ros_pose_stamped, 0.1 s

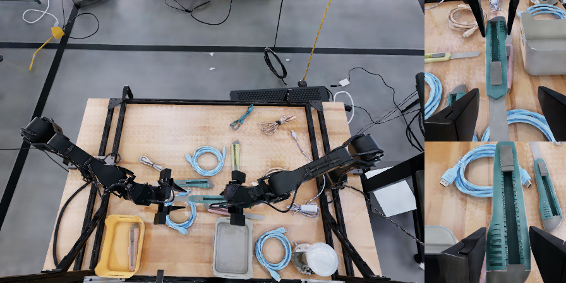R -108 -31 115, 2 69 -73, 100 -2 2, 35. L -114 108 145, 0 -85 -53, -100 1 -1, 47. Camera -295 4 1033, 41 1 -91, 2 -100 0
right_pose: {position: {x: -0.1078, y: -0.0310, z: 0.1150}, orientation: {x: -0.660, y: -0.654, z: -0.269, w: 0.254}}
right_gripper: {position: 0.0351}
left_pose: {position: {x: -0.1139, y: 0.1076, z: 0.1448}, orientation: {x: 0.612, y: -0.625, z: 0.344, w: 0.341}}
left_gripper: {position: 0.0470}

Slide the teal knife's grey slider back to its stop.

right_pose: {position: {x: -0.1104, y: -0.0313, z: 0.1149}, orientation: {x: -0.660, y: -0.655, z: -0.268, w: 0.253}}
right_gripper: {position: 0.0000}
left_pose: {position: {x: -0.1132, y: 0.1084, z: 0.1412}, orientation: {x: 0.613, y: -0.628, z: 0.342, w: 0.336}}
left_gripper: {position: 0.0481}
